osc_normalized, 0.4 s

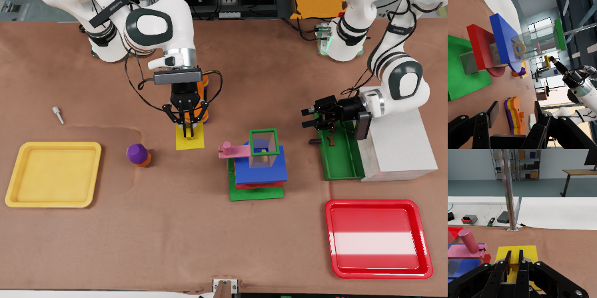R 552 -98 321, 86 8 -51, 9 -100 0, 17. L 459 264 227, 14 -97 -21, -22 -24 95, 62. Camera 874 25 1039, -35 -3 -93, -1 100 -2

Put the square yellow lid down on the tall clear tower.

[0.018, 0.453, 0.277, 0.000, 0.000, 0.000, 1.00, 0.000, 0.000, 0.000, 0.000, 0.000, 0.000, -0.41]
